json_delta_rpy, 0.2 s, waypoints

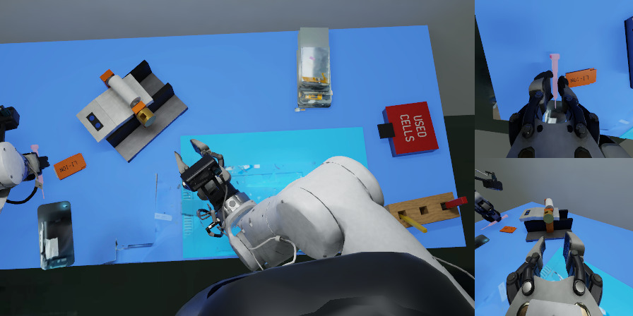R 459 86 108, 88 47 -6, 48 -88 0, 36. L 504 421 42, 29 4 -96, 8 -100 -2, 9. Camera 191 26 1005, 25 -5 -97, -19 -98 0

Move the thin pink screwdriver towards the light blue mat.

{"right": {"position": {"x": -0.2, "y": 0.2, "z": -0.1}, "grip": 0.29}, "left": {"position": {"x": -20.8, "y": -21.8, "z": 2.1}, "rotation": {"roll": 0.6, "pitch": 0.0, "yaw": -7.7}, "grip": 0.00}}
